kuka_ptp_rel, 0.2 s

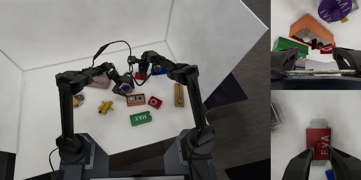R joints 21 46 -16 11 52 -61, 493 -59 42, 6 21 -98, 97 -23 2, 26. L joints -21 34 9 135 -66 -50, 331 24 81, -38 -55 -74, 82 -58 1, 67. Camera -118 6 942, 47 -2 -88, -5 -100 -1

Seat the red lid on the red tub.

R: PTP_REL {A1 -0.06, A2 0.63, A3 -0.08, A4 0.05, A5 -0.62, A6 -0.19}
L: GRIP(67.4)
